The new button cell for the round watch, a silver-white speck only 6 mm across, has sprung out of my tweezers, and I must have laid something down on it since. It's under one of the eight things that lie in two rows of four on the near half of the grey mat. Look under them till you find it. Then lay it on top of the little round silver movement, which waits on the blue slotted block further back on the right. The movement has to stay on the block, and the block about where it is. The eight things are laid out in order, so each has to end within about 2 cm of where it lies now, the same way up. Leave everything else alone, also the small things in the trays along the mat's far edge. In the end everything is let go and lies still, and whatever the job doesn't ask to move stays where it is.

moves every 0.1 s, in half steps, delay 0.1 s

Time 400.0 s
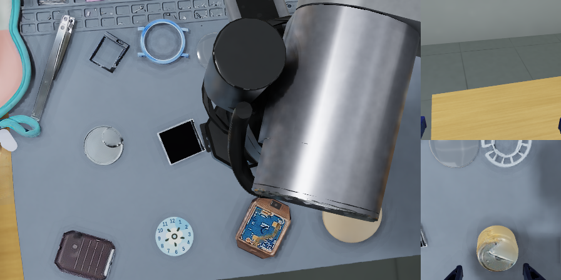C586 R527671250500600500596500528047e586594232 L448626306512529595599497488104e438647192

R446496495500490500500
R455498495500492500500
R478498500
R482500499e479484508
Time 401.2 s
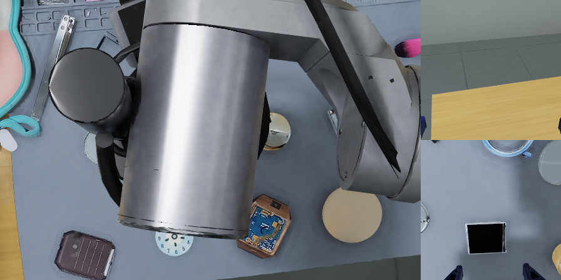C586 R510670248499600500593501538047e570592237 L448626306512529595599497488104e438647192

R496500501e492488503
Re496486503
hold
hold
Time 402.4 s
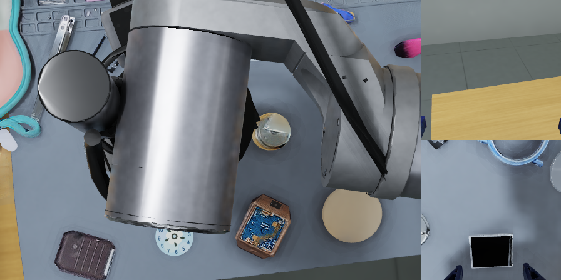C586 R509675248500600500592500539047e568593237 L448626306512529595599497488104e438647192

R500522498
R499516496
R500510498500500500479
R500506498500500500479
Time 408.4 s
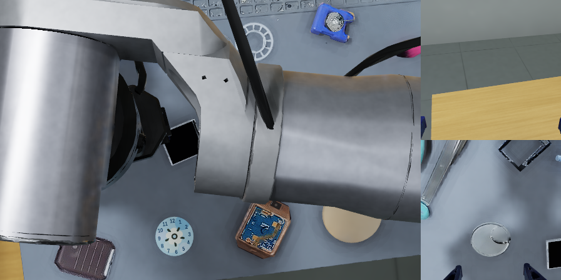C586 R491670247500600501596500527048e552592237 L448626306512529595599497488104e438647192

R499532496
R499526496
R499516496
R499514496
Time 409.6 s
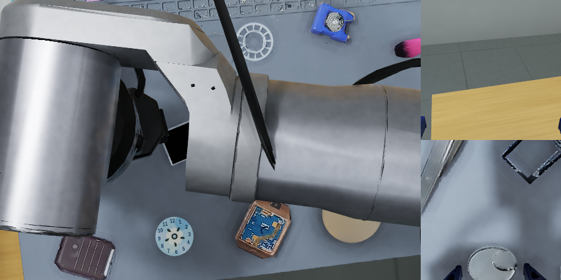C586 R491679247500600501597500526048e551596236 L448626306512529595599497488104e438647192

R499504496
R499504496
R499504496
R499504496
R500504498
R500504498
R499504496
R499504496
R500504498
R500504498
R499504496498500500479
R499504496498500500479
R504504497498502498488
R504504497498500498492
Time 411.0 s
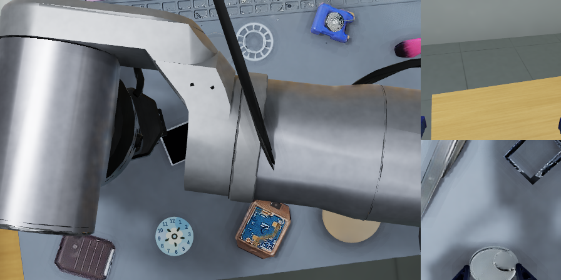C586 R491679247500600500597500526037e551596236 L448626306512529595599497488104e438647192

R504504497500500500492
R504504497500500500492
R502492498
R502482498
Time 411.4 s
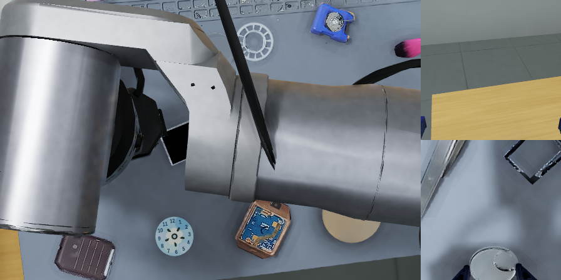C586 R491679247500600500597500526036e551596236 L448626306512529595599497488104e438647192

R507462481
R510446466
R506464475
R501486494
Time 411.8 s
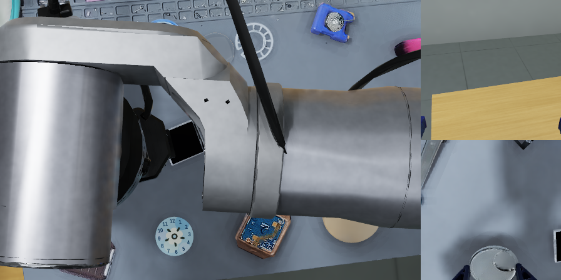C586 R492672242500600499597500525036e553594237 L448626306512529595599497488104e438647192

R500494502
R500494502
R500496502
hold
hold
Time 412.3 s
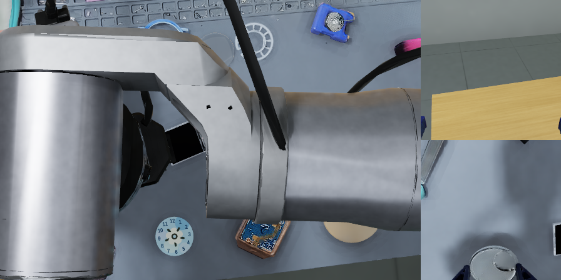C586 R492671242500600500597500526036e554593237 L448626306512529595599497488104e438647192

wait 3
R495516519
R490532540
R492536528
R499528506
R500520498
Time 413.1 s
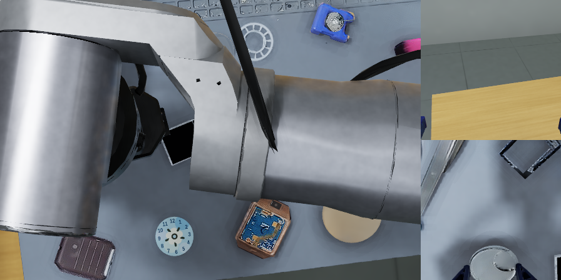C586 R491676247500600500597500526036e551595237 L448626306512529595599497488104e438647192

R500516500
R500510498500500500515
R498506498500500500515
R498504498500500500510
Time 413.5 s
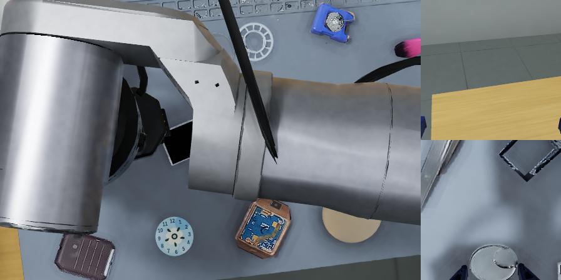C586 R491678247500600500597500526044e551596236 L448626306512529595599497488104e438647192

hold
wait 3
R500484498
R500464500
R495462485500514500517
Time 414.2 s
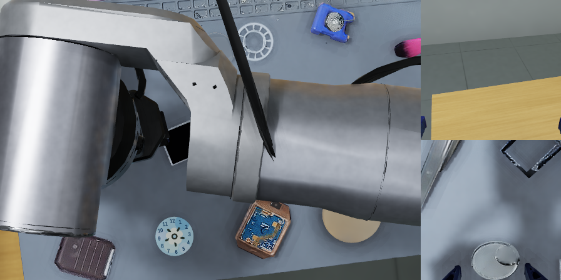C586 R491678246500600500597500525050e551596236 L448626306512529595599497488104e438647192

R494474466500528500517
R493480444500532500509
R491480435500532500500
R493488459500516500500
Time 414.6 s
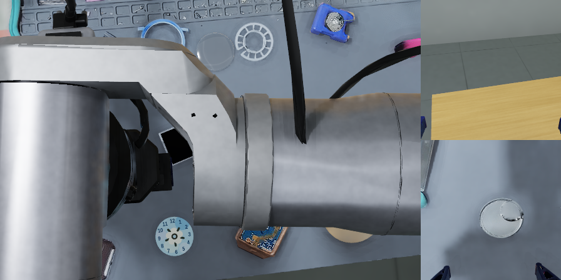C586 R489671238500600500600500504066e552594237 L448626306512529595599497488104e438647192

R496494464500514500500
R495496458500520500500
R494496454500516500500
R496498474500510500500e496490501
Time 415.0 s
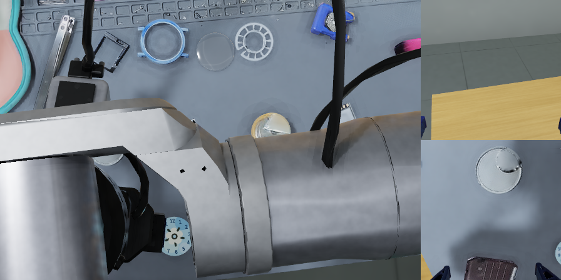C586 R488670230500600500599500490066e552594237 L448626306512529595599497488104e438647192

R496498478500508500500e496488503
R499496480500510500500
R499498480500508500500
R497500482500506500500
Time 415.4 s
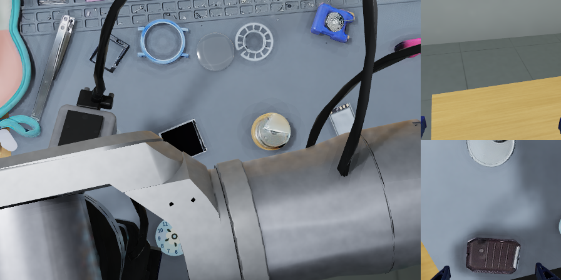C586 R487670225500600500598500482066e551593237 L448626306512529595599497488104e438647192

R497500484500506500500
R497500484500506500500
R497500484500506500500
R499500484500506500500
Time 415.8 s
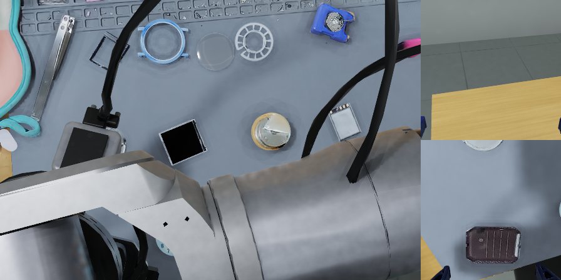C586 R487670222500600500597500476066e551593237 L448626306512529595599497488104e438647192

R500500490
R501500496
Re498490502
Re498490502
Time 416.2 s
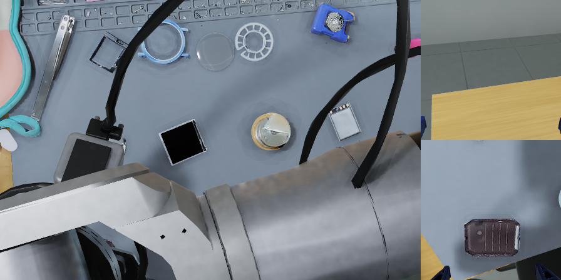C586 R487670220500600499597500474066e550593237 L448626306512529595599497488104e438647192

hold
hold
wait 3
R500522502500504500500
R499546504500506500500
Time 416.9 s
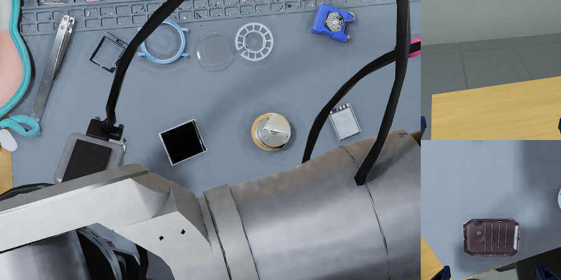C586 R487670221500600500597500474066e550593237 L448626306512529595599497488104e438647192

R500546500
R499534496
R500522498
R500514498
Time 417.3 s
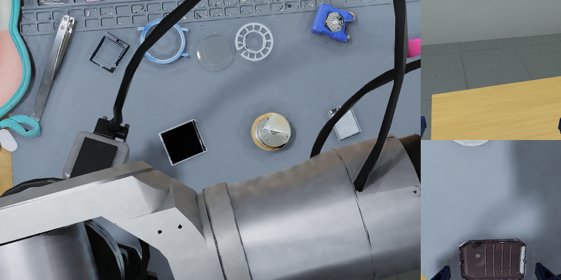C586 R487678221500600500596500472066e550596236 L448626306512529595599497488104e438647192

R498508498500500500476
R498504498500500500476
R500504498500500500486
R500504498500500500492
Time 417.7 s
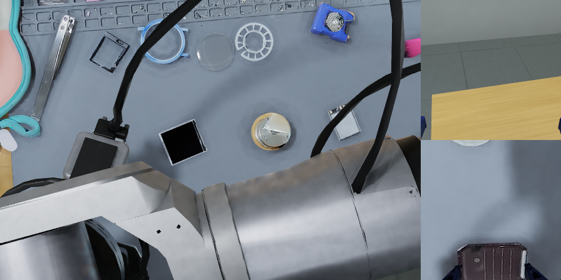C586 R487679221500600500596500472050e550597236 L448626306512529595599497488104e438647192

R500504498500500500492
R500504498500500500492
R500494498
R500482498
R496456488
R493436481
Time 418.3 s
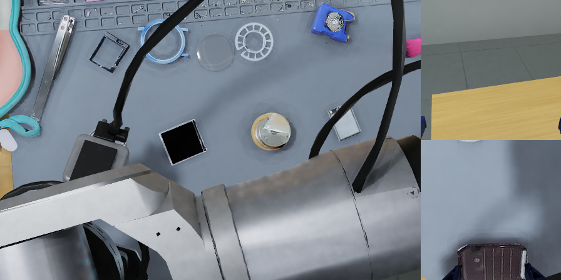C586 R487676220500600500596500472050e550596236 L448626306512529595599497488104e438647192

R493456485
R497484496
hold
hold
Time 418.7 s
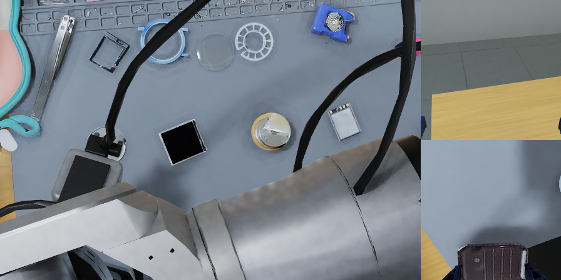C586 R486669218500600500596500472050e549593237 L448626306512529595599497488104e438647192

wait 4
R504524512
R506550523
R507548517
R503530506
R500518500
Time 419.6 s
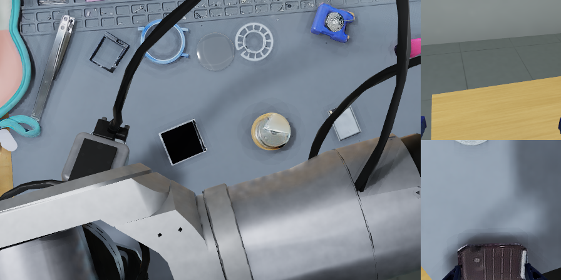C586 R487676221500600500596500472050e550596236 L448626306512529595599497488104e438647192

R499514496
R497508496498500500515
R498504498498500500515
R498504498500500500511
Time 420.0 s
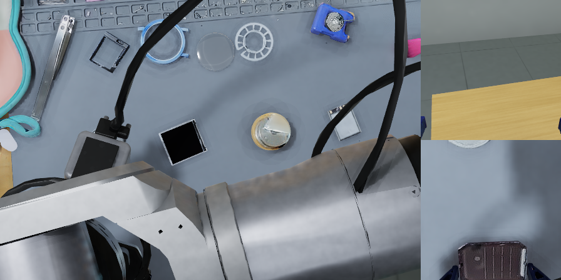C586 R487678221500600500596500472058e550597236 L448626306512529595599497488104e438647192

R497502496
R497502496
hold
hold
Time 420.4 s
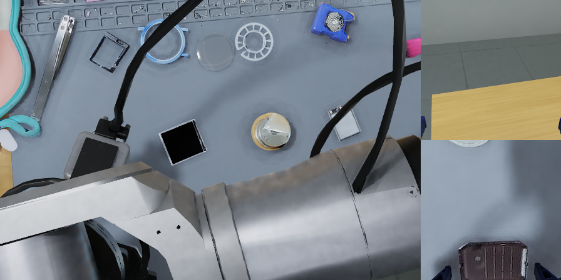C586 R487678221500600500596500472064e550596236 L448626306512529595599497488104e438647192

R500484500
R500466500
R519462507
R538470512
R555480515500498500487
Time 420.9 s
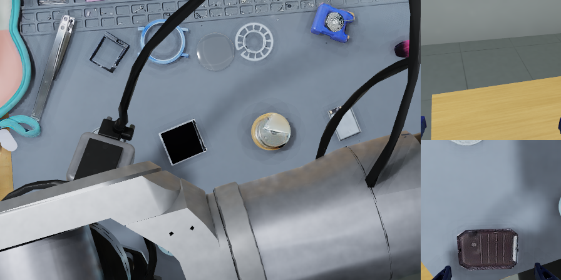C586 R489673221500600500596500472064e553594237 L448626306512529595599497488104e438647192

R555484511500496500487
R548490508500498500492
R527494504
R523496504
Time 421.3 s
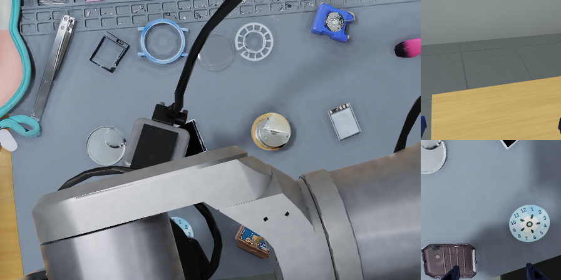C586 R499670224500600500596500474052e563592238 L448626306512529595599497488104e438647192

R523498504
R523498504
R519498503
R517498503
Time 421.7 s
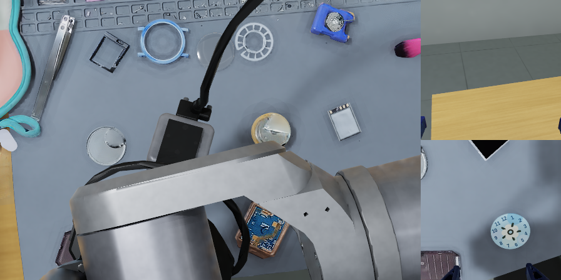C586 R503670225500600500596500474052e567591237 L448626306512529595599497488104e438647192

R515498504
R514498502
R514498502
R511500502
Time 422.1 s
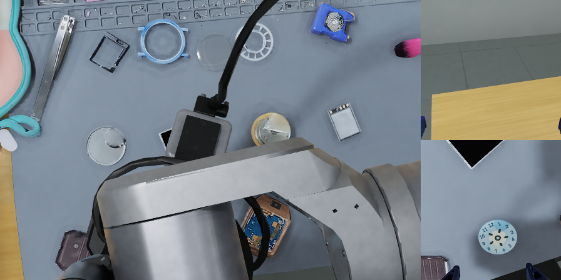C586 R506670225500600500596500474052e570591237 L448626306512529595599497488104e438647192

R506500501
hold
hold
hold
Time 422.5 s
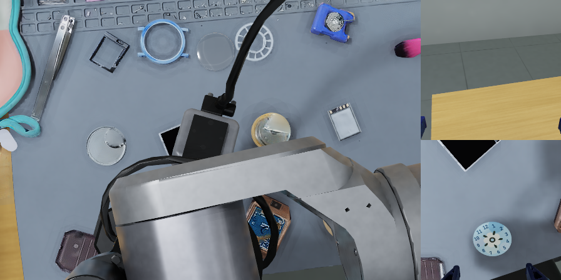C586 R507670225500600500597500474052e572591237 L448626306512529595599497488104e438647192

R500522502
R500544502
R502544498
R502532498
R500520500
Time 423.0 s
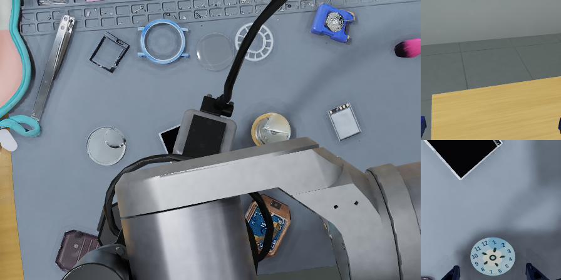C586 R507677225500600500596500474052e572594236 L448626306512529595599497488104e438647192

R500514500
R500506500500498498474
R500504500500498498474
R500498500500500500485
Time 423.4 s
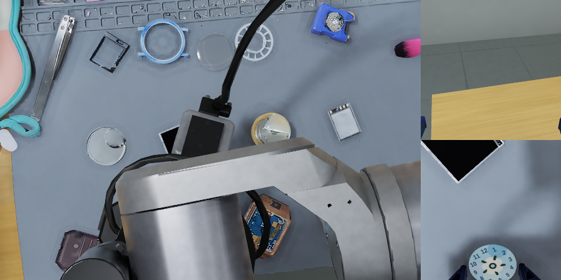C586 R507679225500600500597500474038e571596236 L448626306512529595599497488104e438647192

R500498502500500500492
R502498502500500500492
R500498502500500500492
R500488500
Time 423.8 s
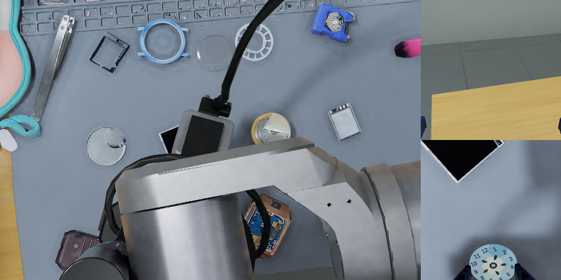C586 R508679225500600500597500474035e571595236 L448626306512529595599497488104e438647192

R500478500
R495462485
R490450465
R490466475
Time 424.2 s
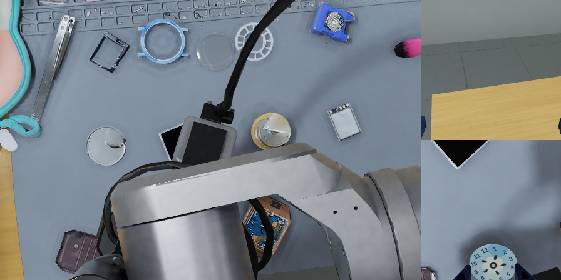C586 R507673223500600499596500473035e571594236 L448626306512529595599497488104e438647192

R495488493e494504501
Re500510498
hold
hold
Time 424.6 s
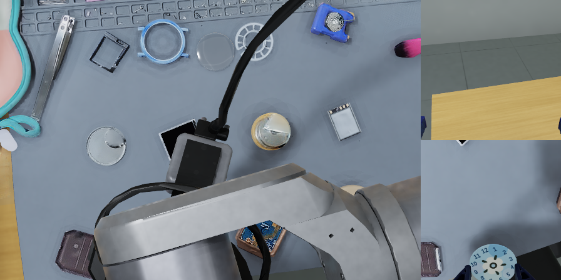C586 R506670221500600499597500474035e570593237 L448626306512529595599497488104e438647192

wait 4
R506520521
R511540541
R511540529
R505528507
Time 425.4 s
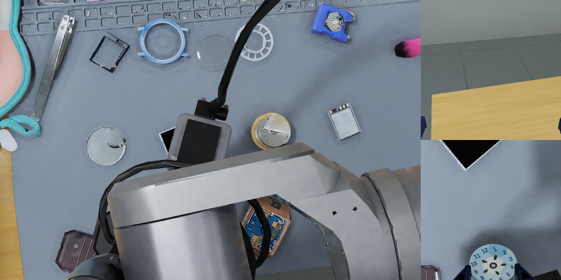C586 R507675225500600500597500475035e571595236 L448626306512529595599497488104e438647192

R502518500
R502512498
R500506500500500500515
R500504500500500500515
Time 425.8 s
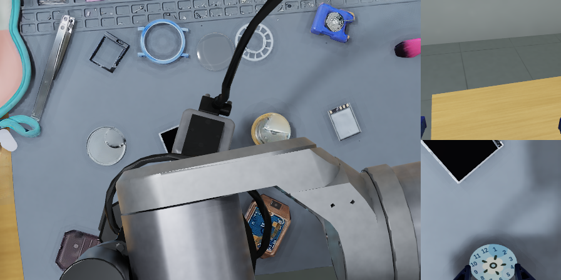C586 R508678226500600500597500475037e572597236 L448626306512529595599497488104e438647192

R500502500500502500510
hold
hold
hold
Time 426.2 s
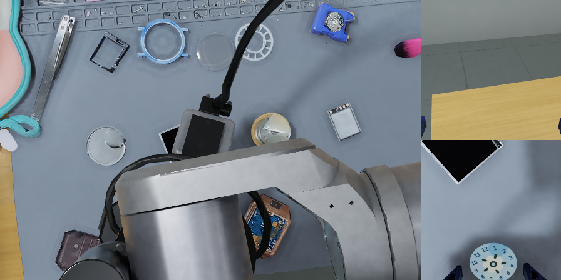C586 R508678226500600500597500474048e572596236 L448626306512529595599497488104e438647192

hold
R500484500
R500466500
R519462505500508500508
R540470508502514500508
R554478507502516500505
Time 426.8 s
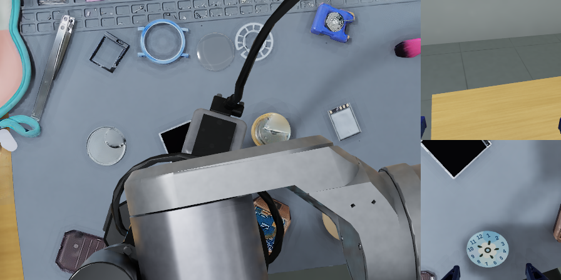C586 R510673226500600500596500470053e575594236 L448626306512529595599497488104e438647192

R555486503500514500500e560498482
R549490502498510500500e552502481
R527494502
R523496502500506500500
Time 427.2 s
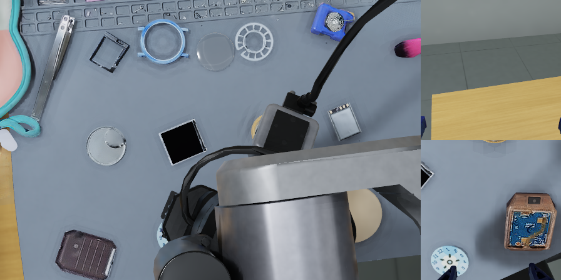C586 R520670227500600500593500462056e585593233 L448626306512529595599497488104e438647192

R527498502500506500500
R524498500500506500500
R518498501
R516498501500504500500
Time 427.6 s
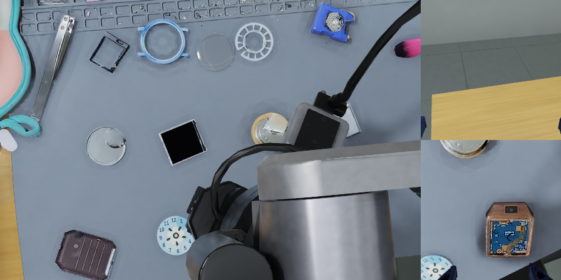C586 R524670227500600500591500459056e590592231 L448626306512529595599497488104e438647192

R514498502
R514498500500504500500
R514498500
R512498500500504500500
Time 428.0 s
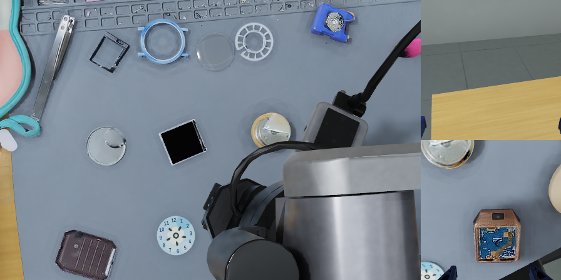C586 R527670228500600500590500457056e592591229 L448626306512529595599497488104e438647192

R506498499
hold
hold
hold
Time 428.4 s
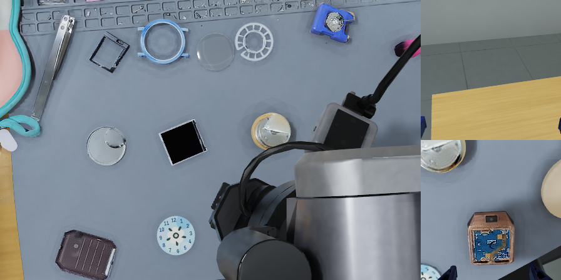C586 R528670228500600500590500456056e593591229 L448626306512529595599497488104e438647192

R500520500
R500540502500498500500
R502540500
R500530498
R500520500
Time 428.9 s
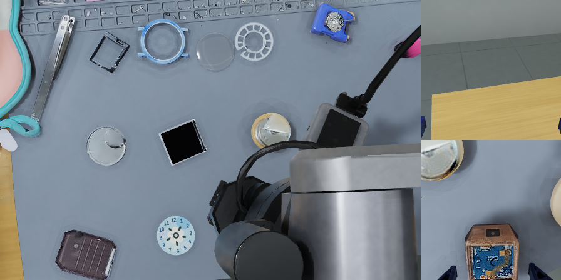C586 R528676228500600500590500456056e593594228 L448626306512529595599497488104e438647192

R500514500
R500506500500500500475
R500502500500500500475
R500502500500500500486
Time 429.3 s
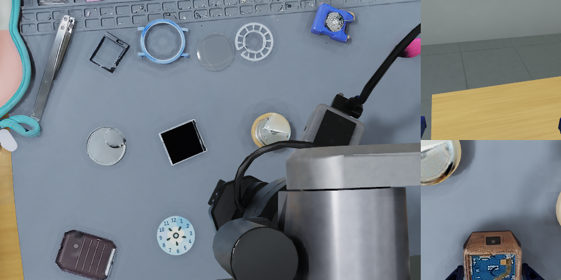C586 R528678228500600500590500456043e593595228 L448626306512529595599497488104e438647192

R500502500500500500492
R500500500500500500492
R500500500500500500492
R500490500
R500480500
R497456494
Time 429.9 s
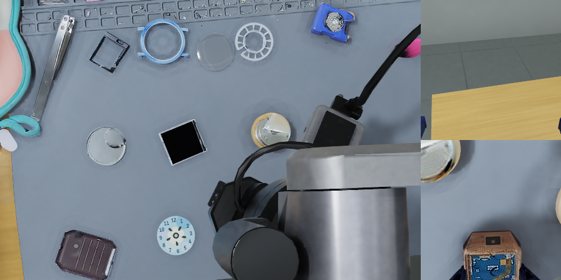C586 R528677227500600500590500456040e593595228 L448626306512529595599497488104e438647192

R494440489
R489438484
R489442482
R492466489
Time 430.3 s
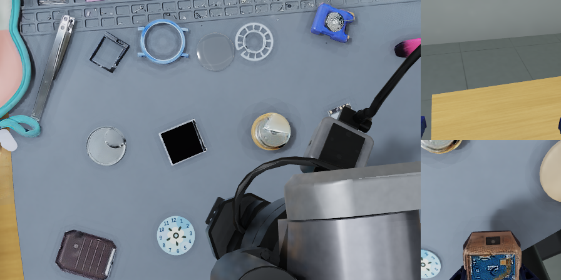C586 R527667224500600499590500456040e592590229 L448626306512529595599497488104e438647192

R496488499
hold
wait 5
R506520511
R510542523
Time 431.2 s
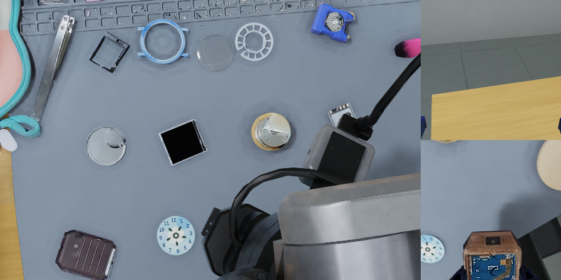C586 R526664224500600500590500457040e592589230 L448626306512529595599497488104e438647192

R513556520
R513556516
R507544507
R502534502
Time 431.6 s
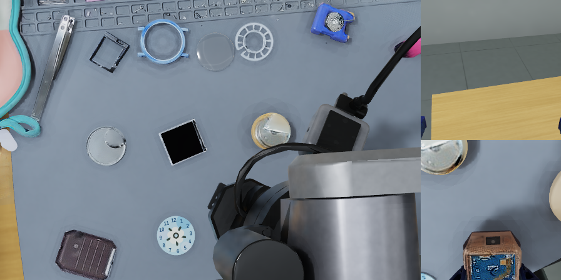C586 R528674228500600501590500457040e593593229 L448626306512529595599497488104e438647192

R500522500
R502514498
R500508500498500500515
R500504500498500500515
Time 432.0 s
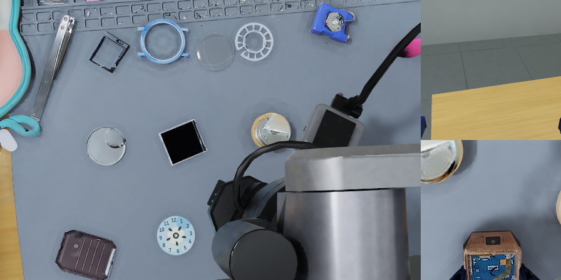C586 R528678228500600500590500457042e593595228 L448626306512529595599497488104e438647192

R500502500500500500510
hold
hold
hold
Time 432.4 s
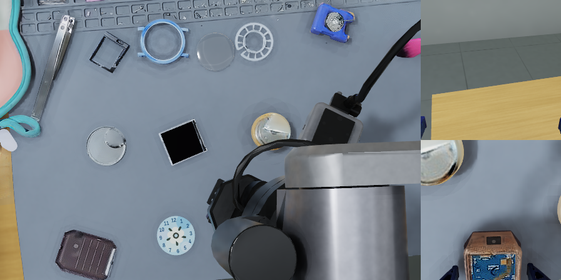C586 R528678228500600500590500457053e593595228 L448626306512529595599497488104e438647192

hold
R500484500
R500466500
R521464507500492502517e525484490
R542472509502486502517e541482479
R558480509500488498509
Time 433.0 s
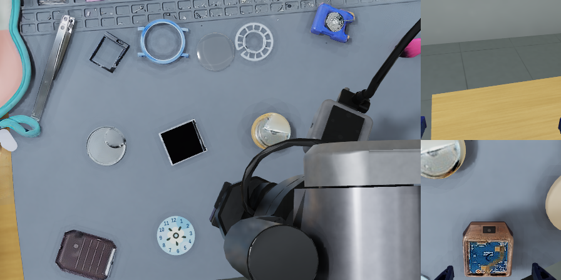C586 R531673228499600500592501461065e596593227 L448626306512529595599497488104e438647192

R554484507500488498500
R548490508500492500500
R527494502
R523498502500496500500
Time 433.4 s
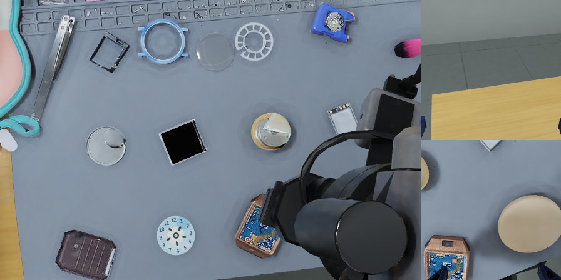C586 R541670230500600500595500468070e604588222 L448626306512529595599497488104e438647192

R525498502500494500500
R525498504500496500500
R519498503
R517498503500498500500
